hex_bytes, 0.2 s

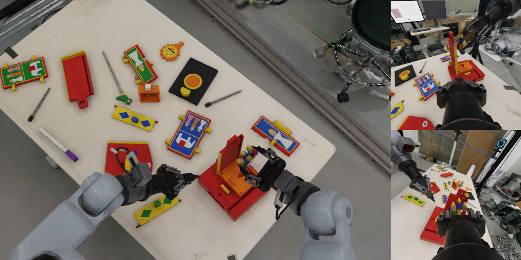R 131 1162 463, -48 56 67, 60 -34 72, 56. L 7 1237 433, 76 56 33, 39 0 -92, 0. Camera 1335, 0 91 42, 100 0 0

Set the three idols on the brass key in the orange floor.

74F7848898668D9A9E8AB7FE8037FE800800800FFF
